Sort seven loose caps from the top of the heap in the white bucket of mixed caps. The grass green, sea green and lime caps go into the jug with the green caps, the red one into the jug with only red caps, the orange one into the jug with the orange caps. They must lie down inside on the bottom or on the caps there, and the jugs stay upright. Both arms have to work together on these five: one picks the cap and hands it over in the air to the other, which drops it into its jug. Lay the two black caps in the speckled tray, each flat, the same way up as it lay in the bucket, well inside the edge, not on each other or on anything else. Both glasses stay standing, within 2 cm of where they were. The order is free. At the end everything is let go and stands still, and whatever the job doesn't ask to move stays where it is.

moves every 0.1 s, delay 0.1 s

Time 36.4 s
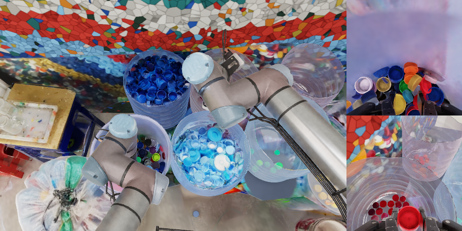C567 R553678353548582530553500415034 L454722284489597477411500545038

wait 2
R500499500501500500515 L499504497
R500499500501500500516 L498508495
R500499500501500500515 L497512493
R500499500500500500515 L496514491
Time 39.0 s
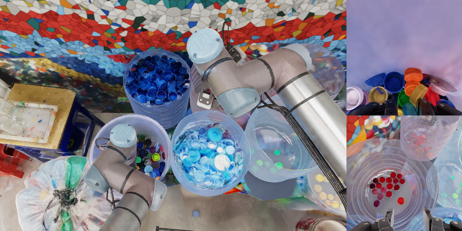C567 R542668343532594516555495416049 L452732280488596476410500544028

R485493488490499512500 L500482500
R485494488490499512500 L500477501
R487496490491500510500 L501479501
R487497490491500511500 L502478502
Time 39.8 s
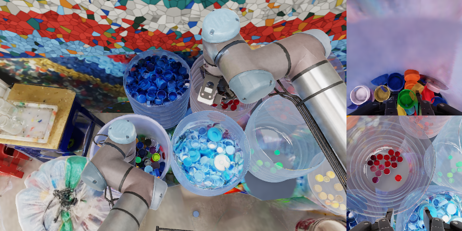C567 R535664337513599500557492418049 L453724280488596476410500544028

R484497488489499514500 L507475506
R484497488489499514500 L507475506
R485498489490499513500 L507477505
R485498489489499513500 L508477505
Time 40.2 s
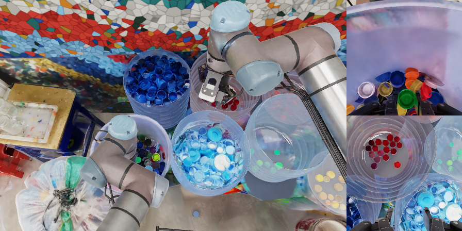C567 R531663334502600491558491419049 L454719282488596476410500544028

R485498489489499514500 L509477505501500498490
R485498489489499514500 L509476505
R485498490490499514500 L509477505502500497490
R485498489490499514500 L509477505503498496490
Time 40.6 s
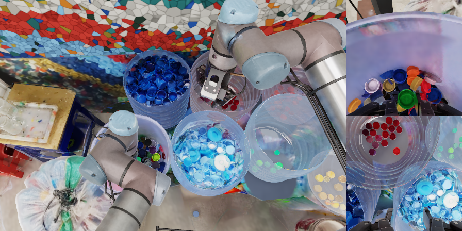C567 R528662331492598482560491421049 L456714283488596476410500544028

R485499489489499514500 L510477505503496495490
R485499489489499514500 L510476505504494494490
R485499490489499514500 L510478504504493494490
R485499489490499514500 L509477504505491493490
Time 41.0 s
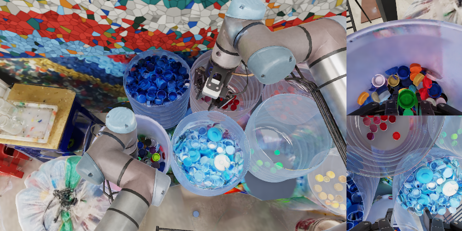C567 R524662328481594473562490422049 L458709284492597478409502542028

R485499489490499514500 L510477505505489492490
R485499489489499515500 L511477505506487491490
R486500489490499514500 L510478505505486492490
R485500489490499514500 L511478505505485491490
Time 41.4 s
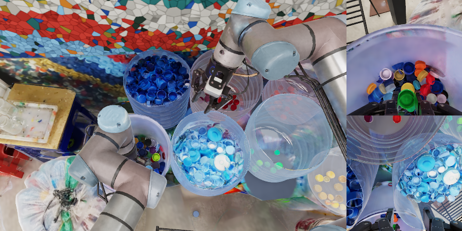C567 R520661325470589465564491424049 L461703285500598482406506535028

R485500489490499514500 L510478504505483490490
R485500489490499514500 L510479504505483490490
R485500489489499514500 L511478504506481488490
R485501488489499514500 L511478504506480488490
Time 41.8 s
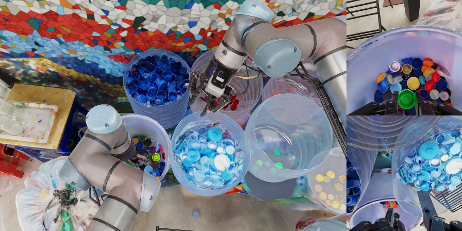C567 R517660321461582458566492425049 L463698287509599487403512522028

R486501490490500513500 L510480503506482488490
R486501490491500513500 L511479503505481487490
R486501489491500513500 L511479503505481486490
R487501491492500511500 L510481503504482487490
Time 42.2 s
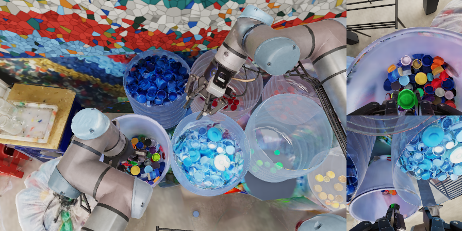C567 R513660318453573451567493426049 L466694288520598494402521508028

R487501490492500511500 L510480503504482486490
R486501490492500511500 L510480503504481485490
R488501491493500510500 L509482503503483487490
R488501491492500511500 L509481503503483485490
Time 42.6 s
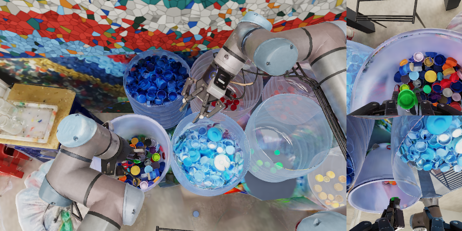C567 R510659315447565446568494427049 L469689289532595502405532494028

R487501491492500511500 L510480503503482484490
R489501492493500510500 L509482502502484485490
R488501491493500510500 L510480503502484484490
R487501490493500510500 L511480503502483483490
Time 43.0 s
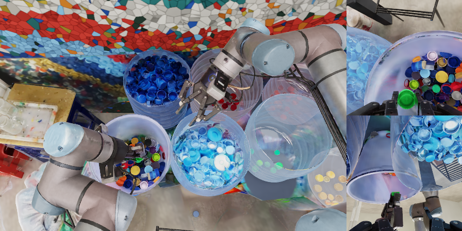C567 R507659313442557442568496427049 L471685290542590510412543481028

R488501491493500509500 L510481502502485484490
R487502491493500509500 L510480502502485483490
R486502490493500509500 L510479502501486482490
R487502490494500509500 L510480502501487483490
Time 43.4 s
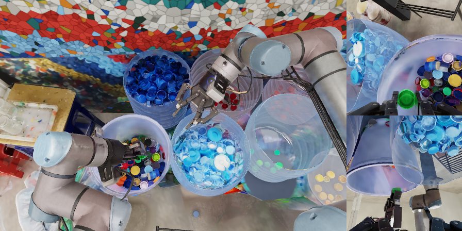C567 R504659310438549439569497427049 L474681291552583517422555471028

R486501489494500509500 L511479502501487482490
R486501489494500509500 L511479502501488482490
R485501489494500509500 L512478502501488481490
R488502491495500507500 L509482502501491485490
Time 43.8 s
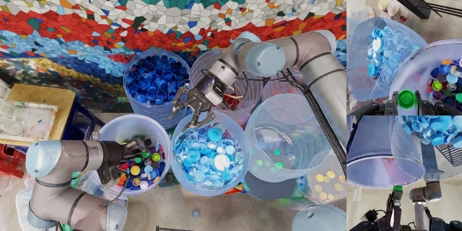C567 R501658308434541437569498427049 L477676292562575525434566464028

R488502491496500506500 L509482501502492486490
R488502491496500505500 L508483501503494487490
R487502491497500504500 L509483501503495487490
R487502491497500504500 L509483501503496487490
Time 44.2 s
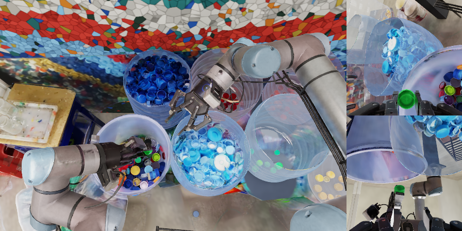C567 R498658305432535435569500428049 L479671293568566531445574461028

R488502492497500504500 L509484501503496488490
R489502492498500503500 L508485501503497490490
R490502493 L507486501503498491490
R491502494 L506487500503498493490
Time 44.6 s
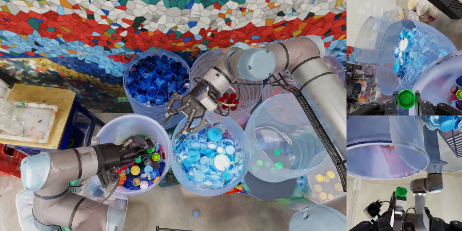C567 R496658303431532435569500428049 L481667293573558535454580462028

R492501494 L506488500503499494490
R493501495 L505490500503499495490
R493500495 L505491500503500495490
R494500495 L505492499503500496490
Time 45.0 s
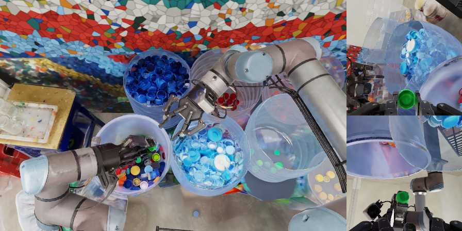C567 R494658301431531434569500428049 L483664294576553537459584463028

R494500496 L504493499502500496490
R495500496 L504493499502500497490
R495500497 L503494499502500497490
R496500497 L503495499502500497490
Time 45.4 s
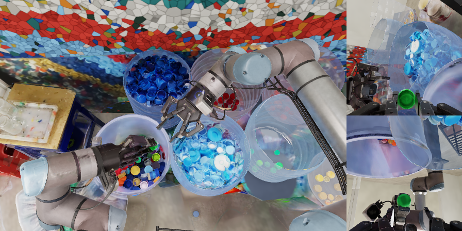C567 R492658300431531434569500428049 L484663294577550538462586465028

R496500498 L503495499
R497501498 L503496499
R497501498 L502496499501500498490
R497501498 L502496499
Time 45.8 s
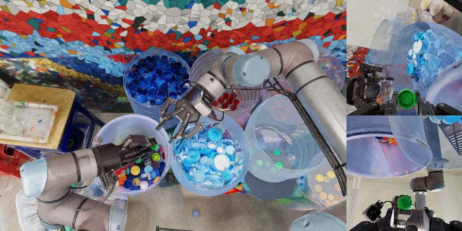C567 R492658299431531434569500428049 L484661294578548539463587466028

R497500498 L502496499501500498490
R497500498 L502496499
R497500498 L502496499501500498490
R497500498 L502496499
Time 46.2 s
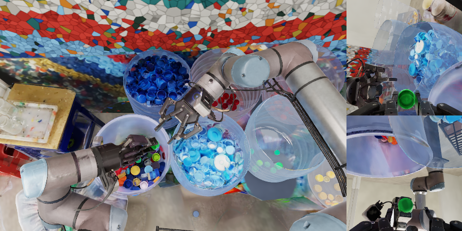C567 R491658299431531434569500428049 L485660294579547540465588467028

R497501498 L502496499501500498490
R497501498 L502497499
R497501499 L502497499501500498490
R498500499 L502498499
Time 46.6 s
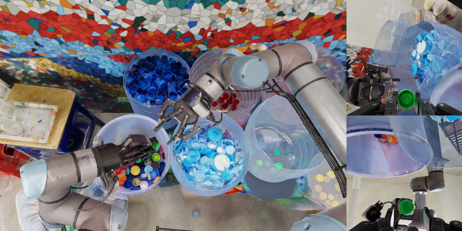C567 R490658298431531434569500428049 L485659294580545540466588468028

L501499499
hold
hold
hold
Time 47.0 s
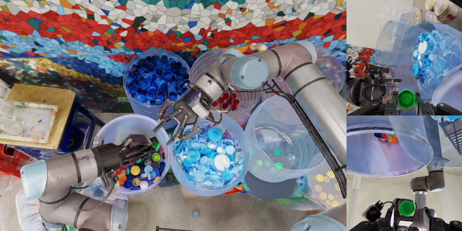C567 R490658298431531434569500428049 L486659294580544540467589468028

hold
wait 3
R496503497
R491506493
R487508490
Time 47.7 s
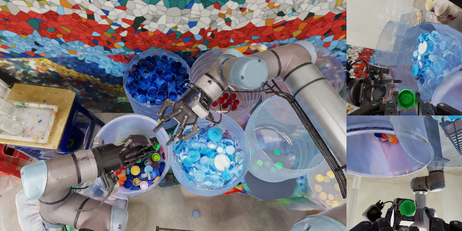C567 R490658298431531434569500428049 L486659294580544540467589468028

R485509488
R484509487
R483509486
R487507489
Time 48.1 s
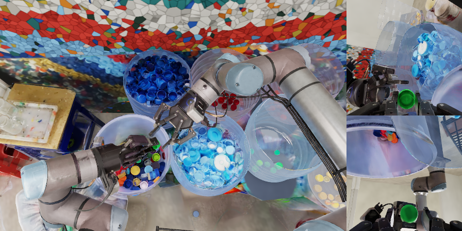C567 R486661295431531434569500428049 L486659294580544540467589468028

R491505492
R495503496499500500460
R498501498499500500460
R499500499499500500460
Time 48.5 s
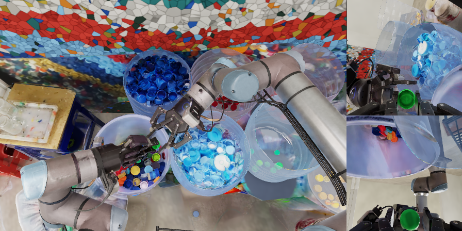C567 R484662293431531434569500428049 L486659294580544540467589468028

hold
R500501500500500500461
R500501500500500500471
R500501500500500500471
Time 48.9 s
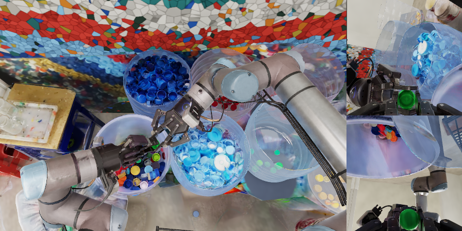C567 R484662293431531434569500428029 L485659294580544540467589468028

R500501500500500500471
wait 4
L500499499500500500514
L500499499500500500513
L496496497500500500513
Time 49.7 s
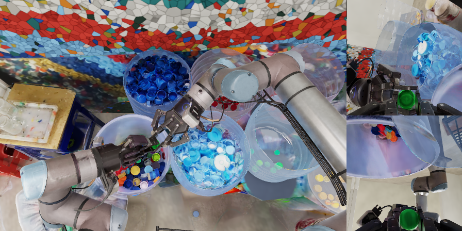C567 R484662293431530434569500428029 L485659294580544540467589468028

L492494495501500500513
L488493494500500500507
L484493493
R506500502504500498490 L486502494497499503500
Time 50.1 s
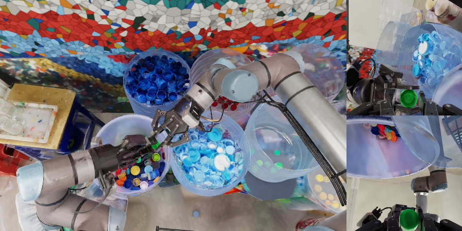C567 R484662292431530434569500428029 L484658293580544541467589469042

R512500504507500495490 L488510496495499506500
R517499505510500493490 L491517498493499509500
R522497506512500492490 L492522499492498512500
R519498505510500493490 L494519500493499510500
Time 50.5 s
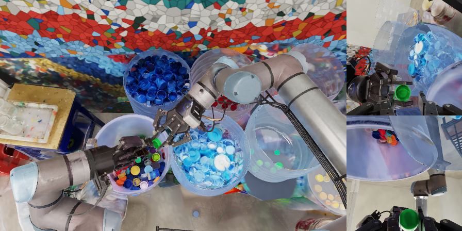C567 R486662293432535436569501428029 L481659292578549540464586465041

R519498505511500492490 L495519500492498511500
R520498505512500492490 L495520501490497512500
R521497506514500490490 L494522501487496514488
R523497506516500489490 L494523501485495516488
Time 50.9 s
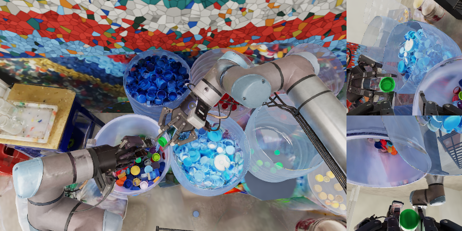C567 R490662294435546439570503428029 L480664292572558537457580459041

R522497506516500489490 L494522501486495516488
R523497506517500488490 L493522501485494517490
R523496506518499487490 L492523501484493518500
R520496505516499488490 L493520501486493516500
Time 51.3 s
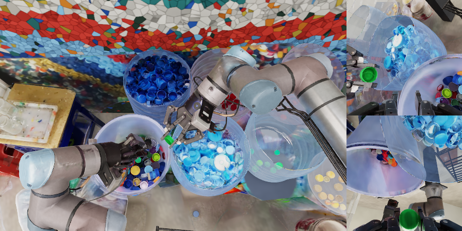C567 R495662296440559446570507429029 L478669292562571532449568447030

R521496505517499487490 L493520501485492517500
R521496505518499487490 L492522501485491518500
R519496504516499488490 L493519501487492516500
R520496504518499487490 L493520501487492517500
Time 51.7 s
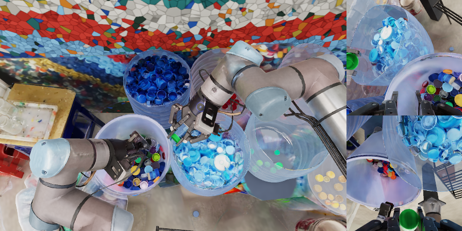C567 R500661297447572455572510431029 L477674292550583526445553436030

R521496505519499486490 L492521501486491518500
R519496504517499488490 L493519501488492516500
R520496505518498486490 L493520501488492517500
R521495505520498485490 L492521502488491518500
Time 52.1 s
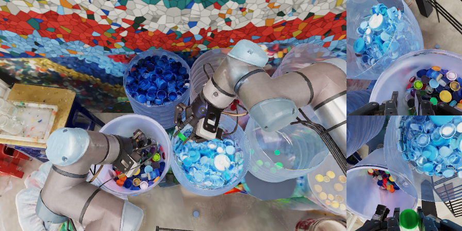C567 R505661299456583466574512434029 L475678293536591519443538427030

R518496504517498487490 L493519501490492515500
R520495504518498486490 L493520502490492516500
R521495504519498485490 L492521502490492516500
R518495504517498487490 L493518501491494514500
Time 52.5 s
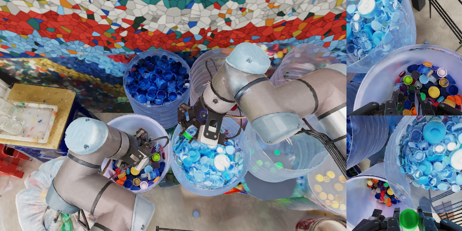C567 R510660300466592479577514437029 L473683293523597512445523420030

R520495504518498486490 L493519502492494514500
R521495505519498485490 L492520502492495514500
R518495504516498487490 L494518501494496512500
R520495504517498485490 L493519502494497511500
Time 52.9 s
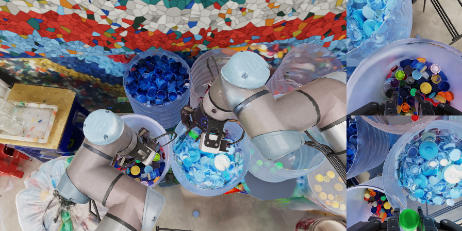C567 R514660301477597493579514441029 L471687293511599506447511416030

R521494504518498484490 L493520502495498510500
R519495504516498486490 L494518502496499508500
R521494504517498485490 L493520502497499506500
R522494504517498485490 L493521502498500504500
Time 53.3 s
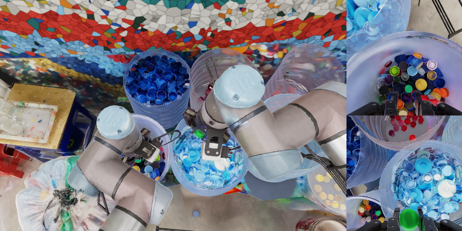C567 R519659302489599506582512444029 L470691294503600501448503415030

R520494504516498486490 L494520502499500503500
R521494504516498486490 L493522502
R522494504516498485490 L492523502
R522494504516498485490 L492523502
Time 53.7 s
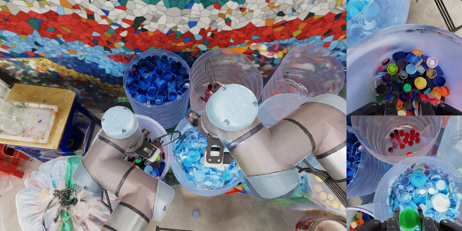C567 R524658303501598520584510447029 L468696294500600501448501415030

R523493504516498485490 L492524502
R524493504516498485490 L492525502
R525493504515498485490 L492526502
R521494504513499488490 L493522501
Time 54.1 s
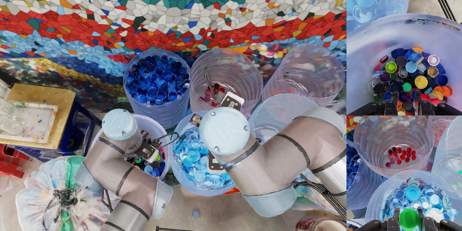C567 R529657305512594533586506450029 L467701295500600501448501415030

R521494503510499490490 L494522501
R521494503508499492490 L494523501
R522494503507499493490 L494524501
R523494503506499494490 L494526501
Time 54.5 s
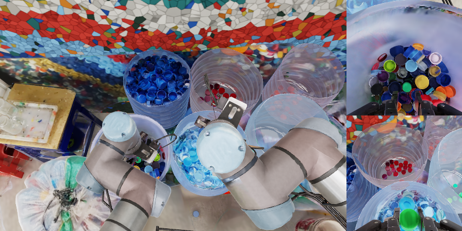C567 R535656306520589542587503451029 L466705295500600501448501415030

R524495504506499494490 L494526501
R525495504506499494490 L494527501
R526495504506500494490 L493527501
R526494504506500494490 L493527501
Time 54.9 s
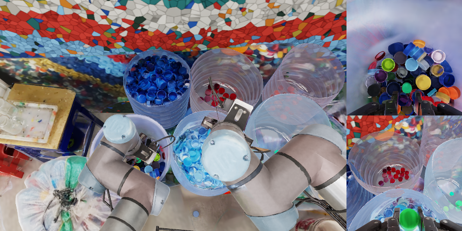C567 R540655307524585546588501452029 L464711296500600501448501415030

R520495503505500496490 L494521500
R520495503503500497490 L496520500
R521496503 L497519500
R523496503 L497520500
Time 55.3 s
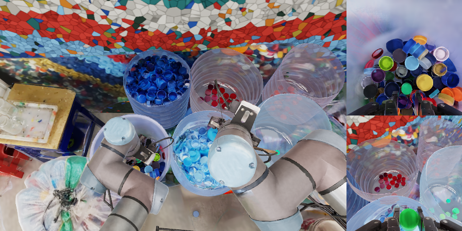C567 R545654307527582550588500453029 L463716296500600501448501415030

R522496503 L497519500
R523496503 L497515499
R523497503 L498511499
R524497503 L498507499
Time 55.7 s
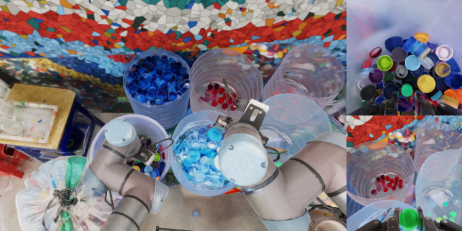C567 R550653308528582550588499453029 L463720296500600501448501415030

R525497503 L499505499
R525497503 L499504499
R526497503 L499503499
R526497503 L499502499
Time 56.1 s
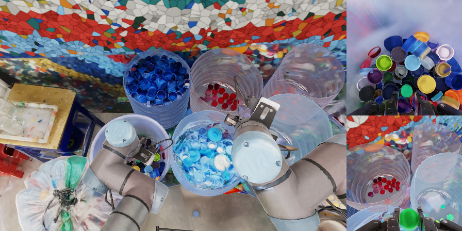C567 R556653309528582550588499453029 L463721296500600500448500415030

R526498503
R525498503
R525499503
R525499503
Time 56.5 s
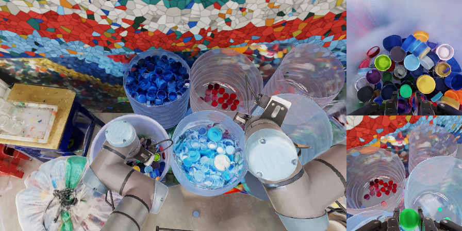C567 R562653310528582550588499453029 L463721296500600500448500415030

R525499503
R526499503
R526500503
R526500503
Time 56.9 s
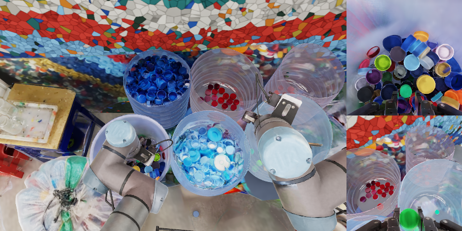C567 R568653311528582550588499453029 L463721296500600500448500415030

R525500503
R525501502
R525502502
R525503502
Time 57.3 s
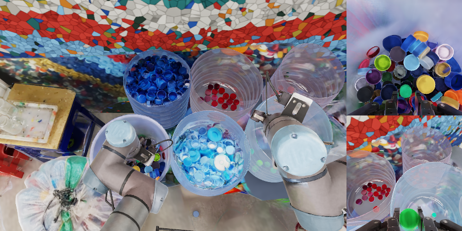C567 R574653312528582550588499453029 L463721296500600500448500415030

R525503503
R525503503
R525503503
R525504503
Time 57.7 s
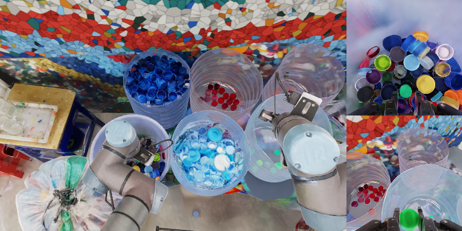C567 R579654313528582550588499453029 L463721296500600500448500415030

R525504503
R524506503
R524507502
R523509502
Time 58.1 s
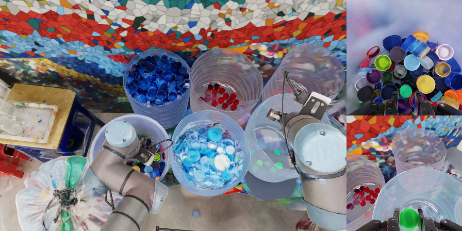C567 R585655314528582550588499453029 L463721296500600500448500415030

R523510502
R522510502
R521510502
R520510502
